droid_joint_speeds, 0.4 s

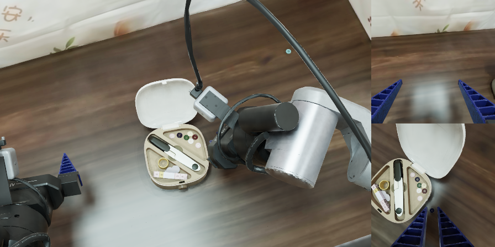R joints -29 -36 37 -109 -31 71 -72, 401 -104 62, 43 28 -86, 55 -83 0, 20. L joints 4 8 0 -120 14 53 95, 439 218 115, 81 -13 -57, -14 -99 2, 103. Camera 153 38 881, 34 -11 -94, -31 -95 0

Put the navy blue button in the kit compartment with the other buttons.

[0.11, -0.08, 0.04, 0.07, -0.07, -0.24, -0.21, 0.79, 0.00, 0.00, 0.00, 0.00, 0.00, 0.00, 0.00, 0.00]
